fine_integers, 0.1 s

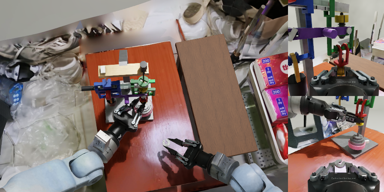R 329 -103 74, 55 67 -50, 78 -63 0, 26. L 472 -40 138, 70 -66 -26, -68 -73 0, 18. Camera 108 6 1352, 30 -4 -95, -13 -99 0
32859,-10337,7441,-21662,-10273,-12541,2645,47243,-4029,13815,20402,-8009,15563,1821

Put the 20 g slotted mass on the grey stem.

34960,-9418,7977,-21542,-10438,-12424,0,47262,-4025,13823,20404,-7999,15573,0
